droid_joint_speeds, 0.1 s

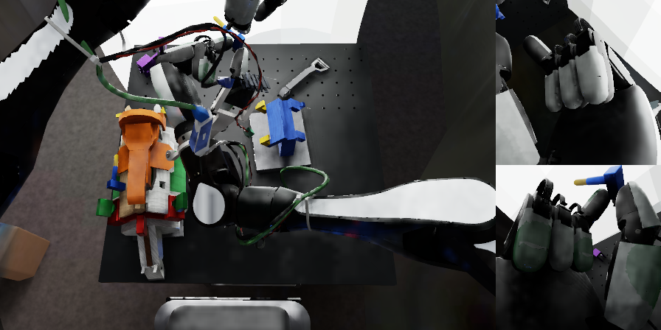R joints -26 -111 78 -127 -62 -45, 543 40 207, 80 -53 -29, -59 -76 -26, 9, tips 40 88 66, 43 56 73, 23 76 1, 39 72 -12, 53 71 -25. L joints -17 -96 98 5 51 75, 547 14 262, -33 -12 -93, 75 -64 -18, 16, tips 33 -94 74, 36 -55 80, 15 -76 10, 30 -76 -4, 44 -76 -15. Camera 144 0 700, 39 3 -92, 2 -100 -3

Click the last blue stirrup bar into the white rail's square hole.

[0.00, 0.00, 0.00, 0.00, 0.00, 0.00, 1.00, 0.000, 0.000, 0.000, 0.000, 0.000, 0.000, 0.000, 0.000, 0.000, 0.000, 0.000, 0.000, 0.000, 0.000, 0.000, 0.06, 0.03, -0.02, 0.05, 0.05, 0.01, 0.76, 0.000, 0.000, 0.000, 0.000, 0.000, 0.000, 0.000, 0.000, 0.000, 0.000, 0.000, 0.000, 0.000, 0.000, 0.000]
